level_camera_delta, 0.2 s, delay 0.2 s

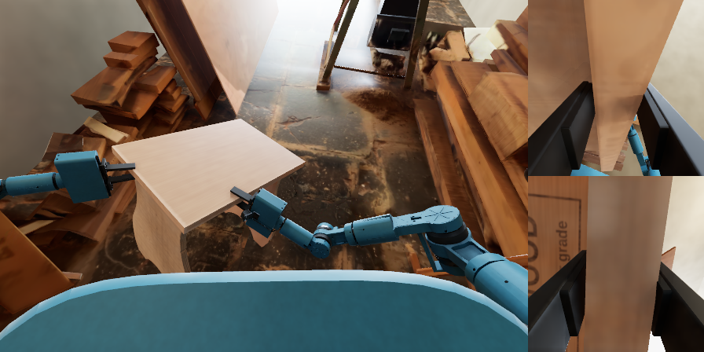R -94 604 369, -84 -14 52, 27 -95 17, 30. L -393 533 407, 89 25 37, 15 -95 29, 29. Base. Camera 1262, 0 81 59, 100 1 0

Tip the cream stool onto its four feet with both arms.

R498501498501499500497 L498501498500500500496
